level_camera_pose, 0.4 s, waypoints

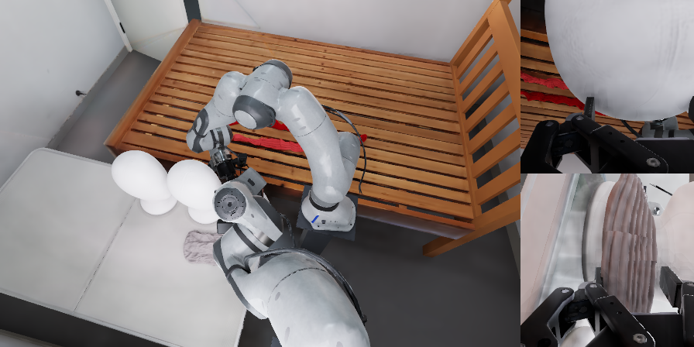R -92 1029 485, 38 29 -88, 11 -96 -26, 56. L -66 808 411, -1 86 51, -100 0 -3, 87. Camera 1290, 0 86 51, 100 0 0
R477757371538529412511404474056 L483702353499586551400500497087

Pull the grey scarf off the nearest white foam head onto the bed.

R477757371538529412511404474002 L483704352499586551400500498087
